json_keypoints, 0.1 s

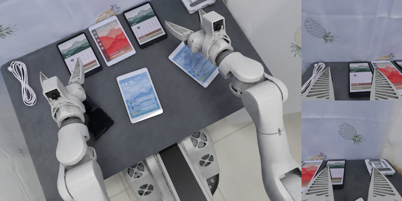R 513 -228 141, 90 1 -44, 0 -100 -3, 118. L 515 232 141, 90 1 -43, 0 -100 -1, 118. Base. Camera 169 55 774, 18 -8 -98, -41 -91 0
{"right": {"points": [405.4, -230.2, 194.0, 513.1, -159.3, 143.3, 513.3, -297.6, 139.2]}, "left": {"points": [407.3, 231.2, 192.4, 515.7, 163.1, 139.7, 515.2, 301.4, 141.3]}, "base": [0.0, 0.0, 0.000]}

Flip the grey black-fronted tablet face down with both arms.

{"right": {"points": [405.5, -230.2, 193.8, 513.1, -160.4, 143.0, 513.3, -296.5, 139.0]}, "left": {"points": [407.3, 231.2, 192.4, 515.7, 164.0, 139.6, 515.2, 300.5, 141.2]}}
